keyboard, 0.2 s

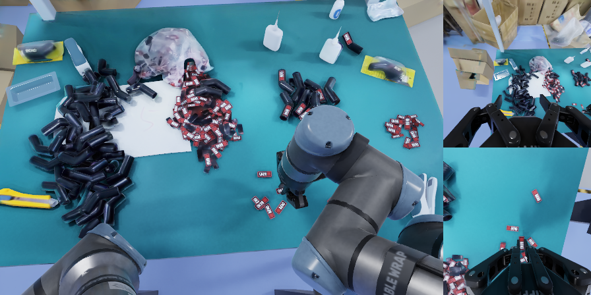R 157 711 201, 1 100 -1, 24 -1 -97, 13. L -371 339 297, 2 88 47, 100 -3 3, 88. Camera 752, 1 92 39, 100 -1 0

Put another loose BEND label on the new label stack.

R> a12 w14 e4 x1
